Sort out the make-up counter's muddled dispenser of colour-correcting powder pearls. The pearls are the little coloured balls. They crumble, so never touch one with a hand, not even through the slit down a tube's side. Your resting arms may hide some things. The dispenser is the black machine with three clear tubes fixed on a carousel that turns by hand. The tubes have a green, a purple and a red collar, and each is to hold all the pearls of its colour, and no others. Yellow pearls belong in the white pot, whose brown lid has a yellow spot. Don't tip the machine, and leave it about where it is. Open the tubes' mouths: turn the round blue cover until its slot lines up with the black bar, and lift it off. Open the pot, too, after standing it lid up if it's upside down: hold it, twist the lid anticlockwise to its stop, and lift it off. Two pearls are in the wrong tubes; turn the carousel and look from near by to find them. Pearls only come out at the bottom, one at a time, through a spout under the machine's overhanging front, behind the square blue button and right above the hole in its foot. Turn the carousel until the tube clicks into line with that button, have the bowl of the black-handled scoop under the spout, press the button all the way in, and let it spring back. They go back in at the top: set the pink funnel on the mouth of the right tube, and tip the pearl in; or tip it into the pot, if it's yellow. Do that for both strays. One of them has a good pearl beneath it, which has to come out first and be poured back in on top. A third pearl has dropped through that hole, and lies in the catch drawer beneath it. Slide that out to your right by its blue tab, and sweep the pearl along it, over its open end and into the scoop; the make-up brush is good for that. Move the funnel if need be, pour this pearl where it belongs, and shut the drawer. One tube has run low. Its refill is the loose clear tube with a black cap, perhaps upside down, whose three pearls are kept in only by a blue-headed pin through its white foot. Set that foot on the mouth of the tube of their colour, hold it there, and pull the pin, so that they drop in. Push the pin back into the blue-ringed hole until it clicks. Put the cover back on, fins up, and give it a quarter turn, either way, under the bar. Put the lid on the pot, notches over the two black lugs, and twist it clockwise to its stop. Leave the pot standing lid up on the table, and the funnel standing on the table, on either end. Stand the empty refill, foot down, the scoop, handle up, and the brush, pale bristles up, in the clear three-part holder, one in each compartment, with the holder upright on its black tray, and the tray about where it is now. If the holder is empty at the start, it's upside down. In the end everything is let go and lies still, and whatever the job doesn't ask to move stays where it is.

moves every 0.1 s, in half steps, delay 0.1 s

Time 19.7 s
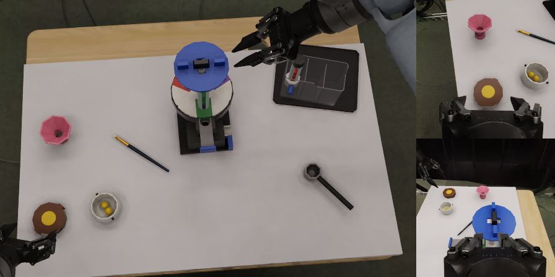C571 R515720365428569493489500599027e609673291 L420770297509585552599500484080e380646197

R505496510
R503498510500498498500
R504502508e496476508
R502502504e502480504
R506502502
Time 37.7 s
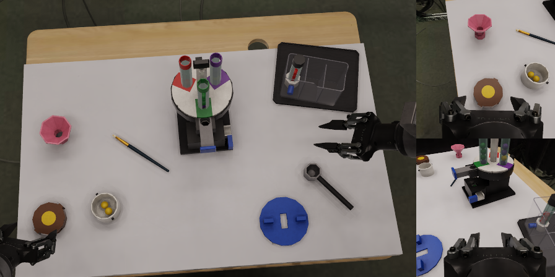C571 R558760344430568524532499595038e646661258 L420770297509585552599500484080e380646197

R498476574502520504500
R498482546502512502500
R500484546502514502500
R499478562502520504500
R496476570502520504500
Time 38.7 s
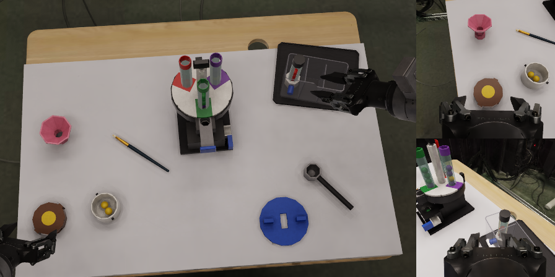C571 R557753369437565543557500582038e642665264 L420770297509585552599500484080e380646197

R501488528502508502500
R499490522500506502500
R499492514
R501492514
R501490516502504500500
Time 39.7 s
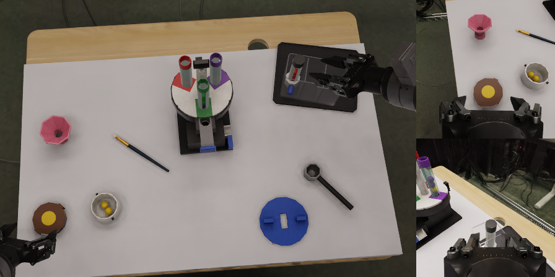C571 R557751377440564548563500577038e640666267 L420770297509585552599500484080e380646197

R502496504
R500496504
R500496504
R500496502
R500494502
R500496502
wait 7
R496504506
R491510510
R481520515500498498500
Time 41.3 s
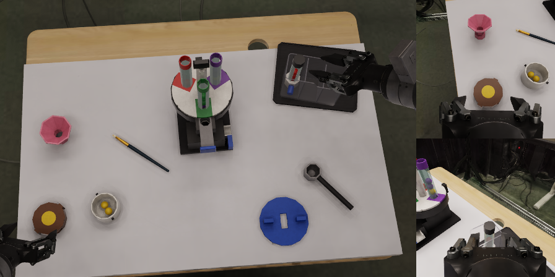C571 R557750379440564549564501577038e639666268 L420770297509585552599500484080e380646197

R477526519
R483522513
R491522512
R491520512
R489520509
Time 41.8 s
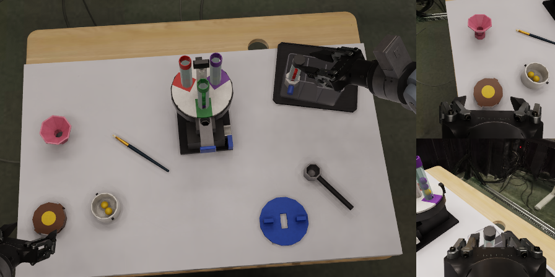C571 R552754383440564549563500578038e634669272 L420770297509585552599500484080e380646197

R494516508
R494514506498498498500
R496510502
R498510502
R498512504
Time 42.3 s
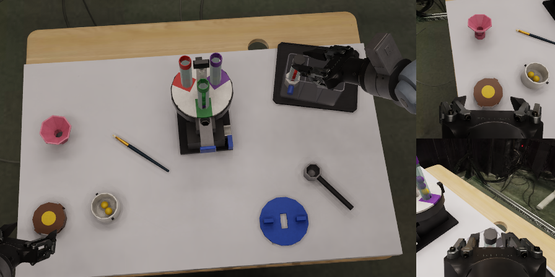C571 R550757385440564548563500578038e631670275 L420770297509585552599500484080e380646197

R494512504
R494512502
R498510500500500498462
R500508498500500498462
R500506496500500498475
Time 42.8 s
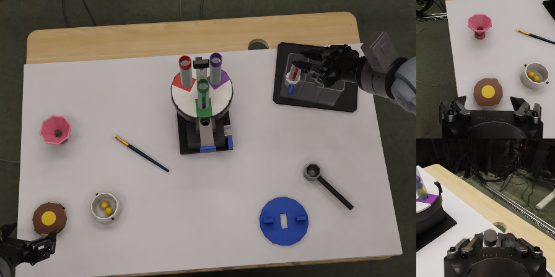C571 R549758386441564548563500578026e630671276 L420770297509585552599500484080e380646197

R500506496500498498476
R500506496500498500476
R500506496
R500506496
R500506496
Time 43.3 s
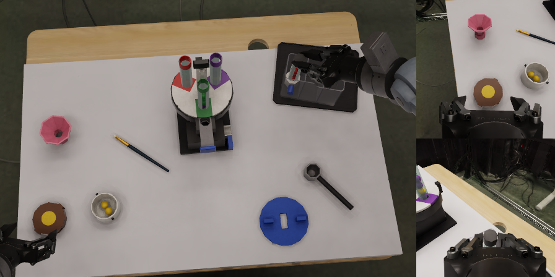C571 R549758386440564548563499578026e630671276 L420770297509585552599500484080e380646197

R500506496
R500506496
R500506496
R500506496
R500506496
R500494496 L510494509502500498460
R500482496 L519488517506502498460
R500466498 L536476534510504497460
R498452502 L550470543512506497478
R496452504 L548470541512506497489
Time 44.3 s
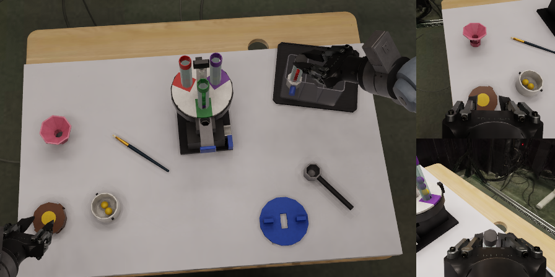C571 R549755384441565547562500578026e632669275 L425767302511582556598499482035e380649198

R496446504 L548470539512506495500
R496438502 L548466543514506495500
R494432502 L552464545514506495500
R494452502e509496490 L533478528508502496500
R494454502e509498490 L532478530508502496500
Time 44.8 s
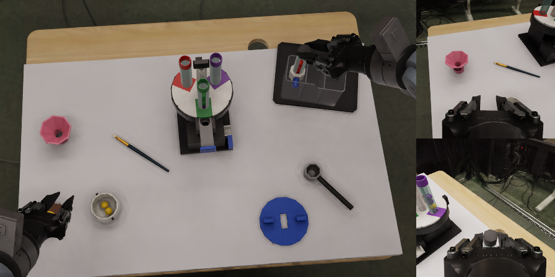C571 R549743384441565548562500578024e634664273 L436759311517575564597498477028e379656199

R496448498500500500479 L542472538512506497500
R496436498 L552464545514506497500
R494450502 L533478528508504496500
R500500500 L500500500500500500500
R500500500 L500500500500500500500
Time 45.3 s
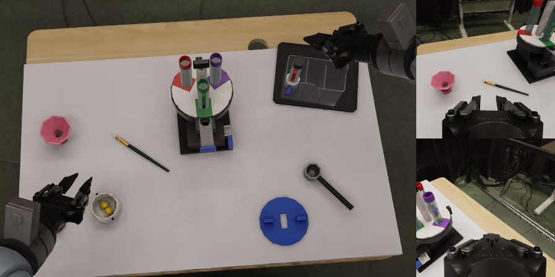C571 R548734384441565548563499578000e636662271 L445753319521570569596497474028e380662201

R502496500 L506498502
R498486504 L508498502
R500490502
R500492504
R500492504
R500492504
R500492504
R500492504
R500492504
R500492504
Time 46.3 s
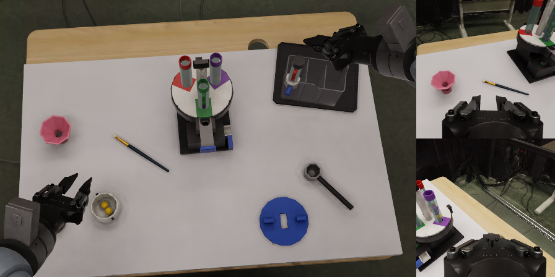C571 R548734383441565548562500578000e637662271 L445753319521570569596497474028e380662201

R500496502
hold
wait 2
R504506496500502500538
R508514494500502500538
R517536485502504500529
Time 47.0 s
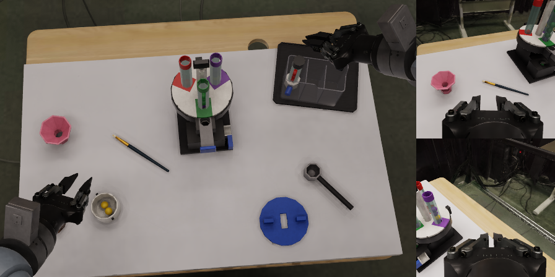C571 R549734383441565548563499578018e637663271 L445753319521570569596497474028e380662201

R523546481502506502510
R519542477
R513532483500504500500
R511526489
R509528484500502502500
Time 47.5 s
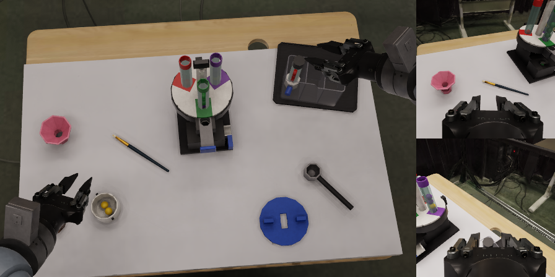C571 R554742380443564552566498575037e640665267 L445753319521570569596497474028e380662201

R511522489
R509522488
R506516492500502500500
R504512494
R502510494
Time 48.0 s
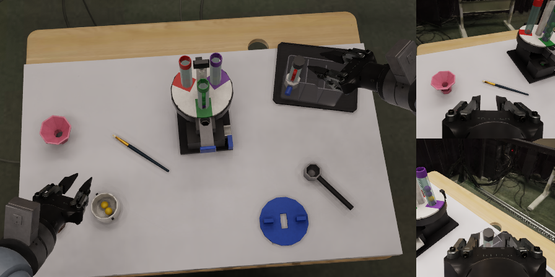C571 R556746378443563553568499574037e641667265 L445753319521570569596497474028e380662201

R504512494
R506514492500502500500
R508514492
R502510494
R500506496
